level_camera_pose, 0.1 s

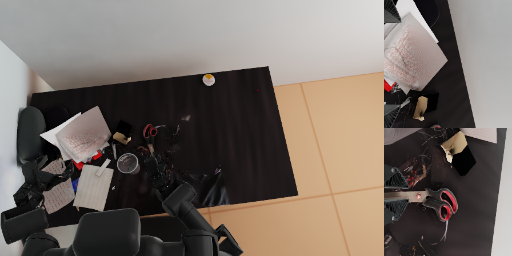R -183 1343 282, -29 63 72, 93 -1 38, 17. L -541 1177 239, 20 58 79, 97 0 -25, 108. Camera 1386, 0 95 30, 100 0 0
R454836321471563572593499538017 L365794310520558579597500475108

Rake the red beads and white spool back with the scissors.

R454835320472564572593498538000
